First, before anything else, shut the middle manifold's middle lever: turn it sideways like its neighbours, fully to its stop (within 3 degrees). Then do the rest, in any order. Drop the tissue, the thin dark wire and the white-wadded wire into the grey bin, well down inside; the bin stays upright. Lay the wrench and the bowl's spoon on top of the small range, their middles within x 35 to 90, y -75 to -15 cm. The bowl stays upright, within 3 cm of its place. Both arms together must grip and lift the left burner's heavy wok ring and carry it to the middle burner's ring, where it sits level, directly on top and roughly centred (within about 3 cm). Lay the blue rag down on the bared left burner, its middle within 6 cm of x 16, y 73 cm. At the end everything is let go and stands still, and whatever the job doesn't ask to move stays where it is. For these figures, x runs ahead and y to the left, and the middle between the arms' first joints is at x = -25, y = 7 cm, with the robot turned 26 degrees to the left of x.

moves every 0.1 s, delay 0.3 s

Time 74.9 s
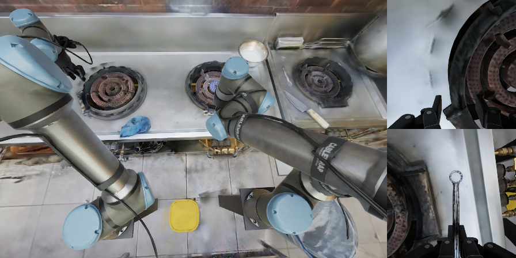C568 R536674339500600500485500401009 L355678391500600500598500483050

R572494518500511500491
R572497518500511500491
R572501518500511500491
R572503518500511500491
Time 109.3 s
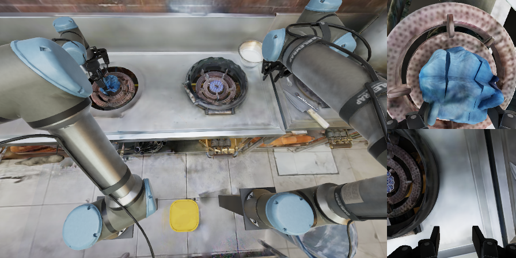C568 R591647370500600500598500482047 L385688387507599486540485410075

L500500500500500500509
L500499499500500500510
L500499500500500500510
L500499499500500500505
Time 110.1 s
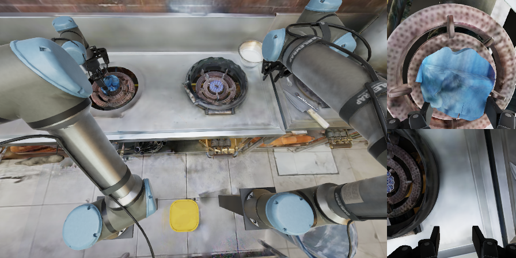C568 R591647370500600500598500482047 L385687388507599486540485410073

hold
hold
hold
L499500500500500500514
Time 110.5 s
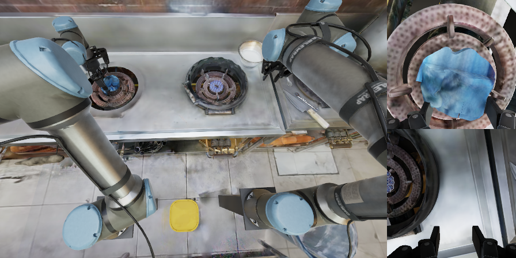C568 R591647370500600500598500482047 L385687388506599487540485410073

L499500500500500500514
L499500500500500500512
hold
L494493498
L489486496
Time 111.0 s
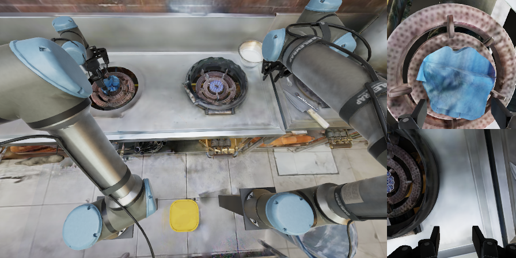C568 R591647370500600500598500482047 L385687388506599487540485410087

L485479494
L485477494
L484469493
L483462493
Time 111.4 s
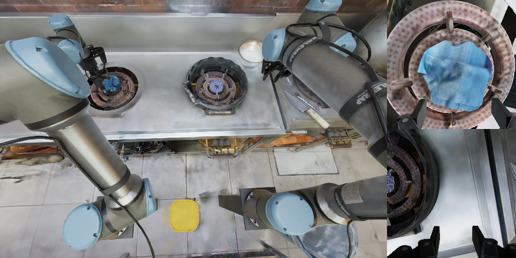C568 R591647370500600500598500482047 L383684387507599486540485410087

L482453492
L481449492
L485457494
L488467496
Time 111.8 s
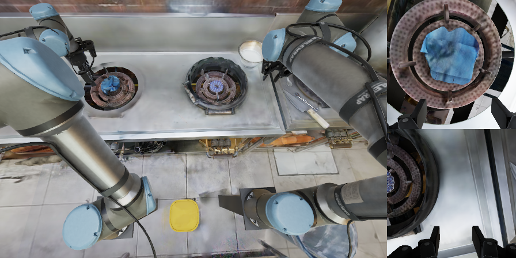C568 R591647370500600500598500482047 L378674384507599486540485410087

L494484498
L497493499
hold
hold
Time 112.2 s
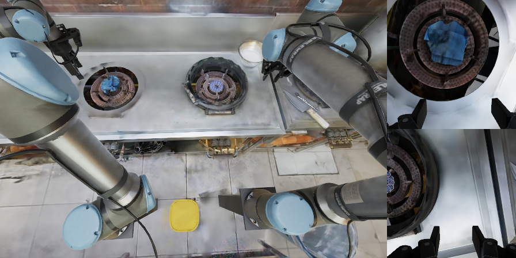C568 R591647370500600500598500482047 L372658382507599486540485410087

hold
hold
hold
hold
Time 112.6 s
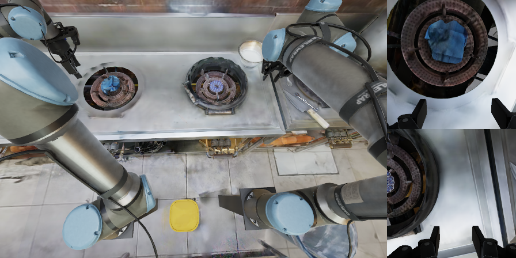C568 R591647370500600500598500482047 L371656382507599487540485410087

hold
hold
hold
hold
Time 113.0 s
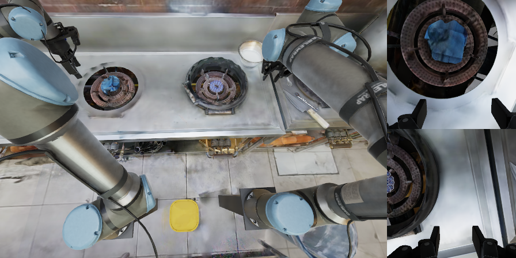C568 R591647370500600500598500482047 L371657382507599487540485410087

hold
hold
hold
hold
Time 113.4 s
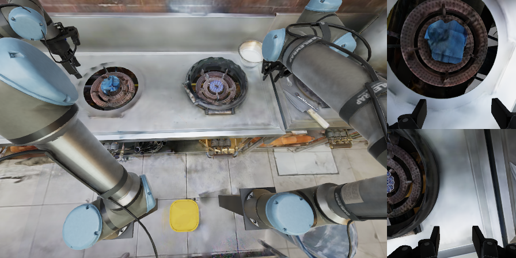C568 R591647370500600500598500482047 L371657382507599487540485410087

done
